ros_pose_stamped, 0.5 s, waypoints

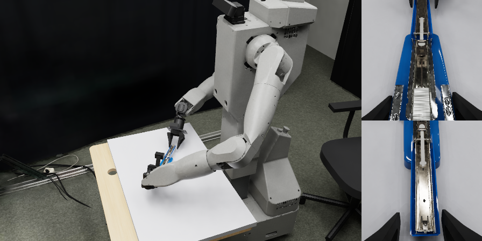R 368 -56 26, 46 62 -64, 80 -60 0, 41. L 477 87 13, -52 -72 -46, -81 59 0, 58. Camera 900 1493 1311, -29 -77 -56, -94 35 0
right_pose: {position: {x: 0.3676, y: -0.0557, z: 0.0256}, orientation: {x: -0.810, y: -0.406, z: -0.378, w: 0.192}}
right_gripper: {position: 0.0415}
left_pose: {position: {x: 0.4769, y: 0.0866, z: 0.0126}, orientation: {x: 0.386, y: -0.761, z: 0.238, w: 0.464}}
left_gripper: {position: 0.0583}

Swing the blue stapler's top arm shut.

right_pose: {position: {x: 0.3693, y: -0.0546, z: 0.0162}, orientation: {x: -0.809, y: -0.405, z: -0.379, w: 0.193}}
right_gripper: {position: 0.0365}
left_pose: {position: {x: 0.4769, y: 0.0865, z: 0.0126}, orientation: {x: 0.386, y: -0.761, z: 0.238, w: 0.464}}
left_gripper: {position: 0.0179}
